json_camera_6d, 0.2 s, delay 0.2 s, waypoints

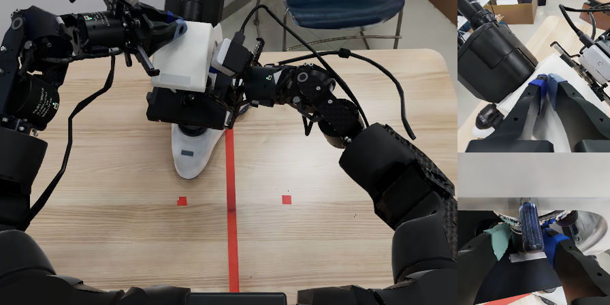R -43 -131 717, -82 -18 54, 34 -91 21, 31. L -70 -188 599, 82 -25 52, 49 78 -39, 0. Camera 801, 0 -45 -89
{"right": {"position": [-0.043, -0.131, 0.717], "rotation": [-0.452, -0.361, -0.816, 0.345, -0.914, 0.214], "gripper": 0.031}, "left": {"position": [-0.070, -0.188, 0.599], "rotation": [0.309, -0.575, -0.757, 0.490, 0.779, -0.392], "gripper": 0.000}}

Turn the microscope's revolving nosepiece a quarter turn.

{"right": {"position": [-0.042, -0.131, 0.718], "rotation": [-0.455, -0.366, -0.812, 0.349, -0.912, 0.215], "gripper": 0.031}, "left": {"position": [-0.075, -0.182, 0.610], "rotation": [0.337, -0.597, -0.728, 0.503, 0.768, -0.397], "gripper": 0.000}}
